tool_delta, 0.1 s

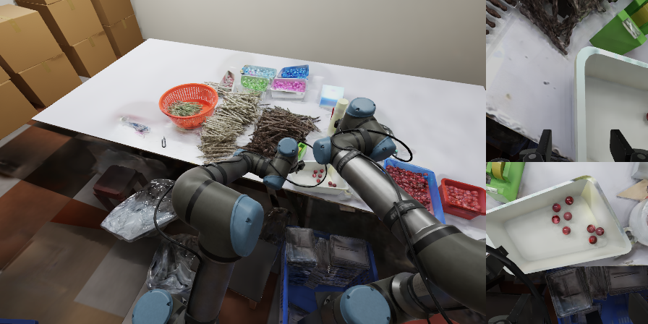R 362 733 608, 5 99 13, 94 0 -34, 87. L 216 899 680, 20 93 32, 95 -27 18, 56. Camera 987, -1 76 64, 100 2 0

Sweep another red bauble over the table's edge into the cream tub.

R500500500500500500501 L500500455500500500523
